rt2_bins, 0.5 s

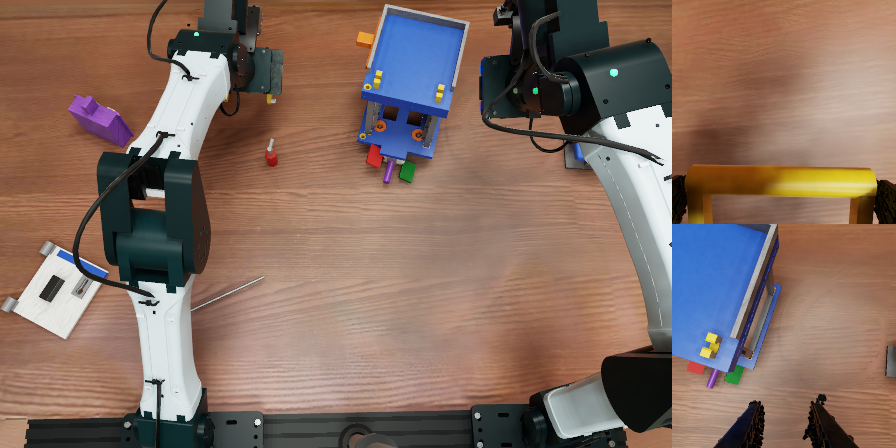R 403 -173 292, 54 0 -84, 4 -100 2, 19. L 563 176 88, 47 -6 -88, -10 -99 2, 79. Camera 18 46 899, 33 -1 -95, -3 -100 0

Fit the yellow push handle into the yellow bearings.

0 126 123 121 138 138 171 201 131 104 172 121 83 124 59
